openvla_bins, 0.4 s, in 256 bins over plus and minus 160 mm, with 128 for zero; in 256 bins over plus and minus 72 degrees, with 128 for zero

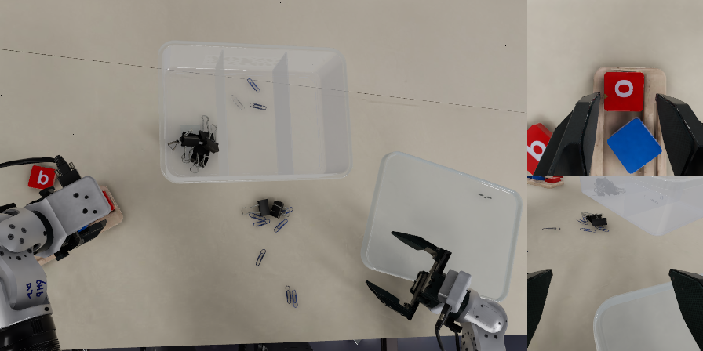R 185 129 703, -86 -51 4, 51 -83 22, 82. L -233 46 628, 28 -17 95, 49 87 2, 40. Camera 700, 25 -11 -96

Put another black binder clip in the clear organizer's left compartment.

128 128 128 128 128 128 255 190 142 122 118 114 153 110
